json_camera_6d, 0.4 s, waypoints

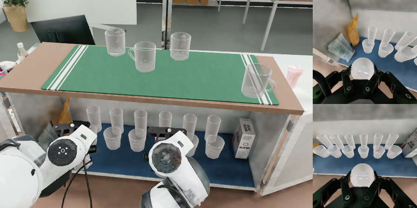R 31 196 917, 2 19 98, 100 5 -3, 74. L -297 183 970, -16 18 97, 98 -10 18, 74. Camera 903, 2 -79 -61
{"right": {"position": [0.031, 0.196, 0.917], "rotation": [0.060, -0.979, 0.193, 0.998, 0.055, -0.030], "gripper": 0.074}, "left": {"position": [-0.297, 0.183, 0.970], "rotation": [-0.135, -0.977, 0.163, 0.978, -0.105, 0.181], "gripper": 0.074}}

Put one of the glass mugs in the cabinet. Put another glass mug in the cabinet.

{"right": {"position": [0.021, 0.198, 0.960], "rotation": [0.062, -0.984, 0.170, 0.998, 0.056, -0.042], "gripper": 0.033}, "left": {"position": [-0.304, 0.173, 0.990], "rotation": [-0.131, -0.977, 0.170, 0.981, -0.103, 0.165], "gripper": 0.034}}
